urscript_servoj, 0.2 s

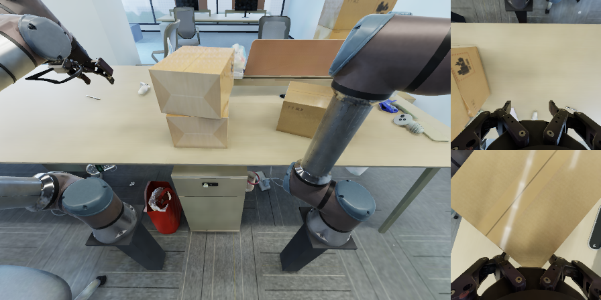R joints 53 -87 91 -93 -90 37, 487 -617 136, 0 0 -100, 96 28 0, 87. L joints 73 -126 112 -102 -82 -16, 376 476 247, 47 0 -89, -1 100 -1, 88. Camera -278 -18 514, 72 1 -69, 1 -100 0
servoj([0.9203, -1.5245, 1.5819, -1.6223, -1.5643, 0.6508]) # right
rq_move(1) # right
servoj([1.2659, -2.1928, 1.9507, -1.7880, -1.4334, -0.2739]) # left
rq_move(0) # left

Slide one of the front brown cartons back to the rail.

servoj([0.9187, -1.5884, 1.6444, -1.6211, -1.5642, 0.6997]) # right
rq_move(0) # right
